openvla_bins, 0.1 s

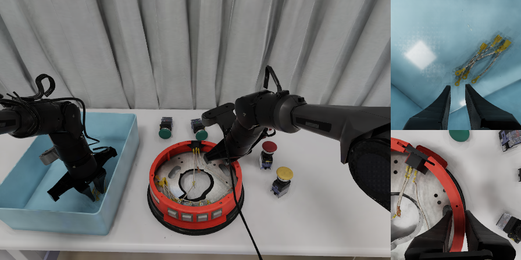R 85 69 665, -11 50 86, 88 -35 32, 17. L -236 146 625, 8 78 62, 60 -53 60, 20. Camera 552, -1 -75 -66

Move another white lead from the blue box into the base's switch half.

128 129 128 128 128 128 32 130 131 126 128 128 128 51
